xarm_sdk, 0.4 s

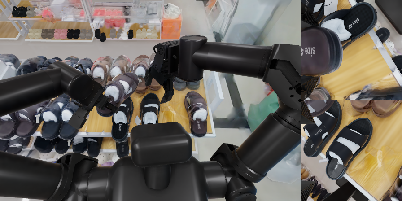R 348 -12 223, -15 23 -96, -84 -54 0, 103. L 352 205 148, 33 -7 -94, 54 83 12, 85. Camera -40 19 845, 51 -2 -86, -4 -100 0
right.set_servo_cartesian([348.4, -12.5, 222.9, -179.8, 16.0, -57.4])
right.set_gripper_position(850)
left.set_servo_cartesian([351.7, 204.7, 148.0, 172.7, 18.2, 144.8])
left.set_gripper_position(702)

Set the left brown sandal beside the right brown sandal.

right.set_servo_cartesian([348.5, -12.4, 222.9, -179.8, 16.0, -57.3])
left.set_servo_cartesian([329.7, 73.3, 129.9, 177.5, 17.4, 126.9])
left.set_gripper_position(453)
